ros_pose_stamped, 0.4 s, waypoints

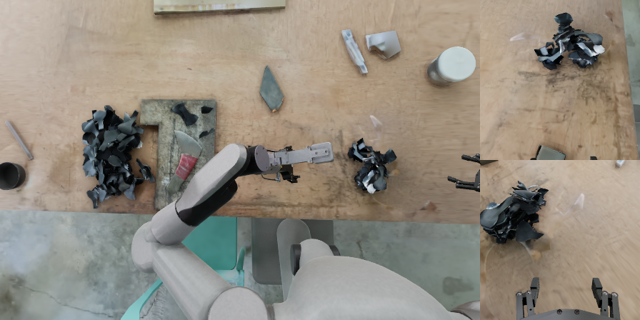R 299 -402 134, 39 58 -71, 82 -57 -3, 69. L 316 83 146, -1 -54 -84, -99 -13 9, 69. Camera 301 192 855, 4 8 -100, -1 -100 -8
right_pose: {position: {x: 0.2987, y: -0.4020, z: 0.1341}, orientation: {x: -0.824, y: -0.423, z: -0.329, w: 0.185}}
right_gripper: {position: 0.0694}
left_pose: {position: {x: 0.3156, y: 0.0835, z: 0.1456}, orientation: {x: 0.729, y: -0.625, z: 0.177, w: 0.215}}
left_gripper: {position: 0.0694}

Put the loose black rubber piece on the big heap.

right_pose: {position: {x: 0.2988, y: -0.4019, z: 0.1340}, orientation: {x: -0.824, y: -0.423, z: -0.329, w: 0.185}}
left_pose: {position: {x: 0.3221, y: -0.0142, z: 0.1672}, orientation: {x: 0.590, y: -0.747, z: 0.216, w: 0.215}}
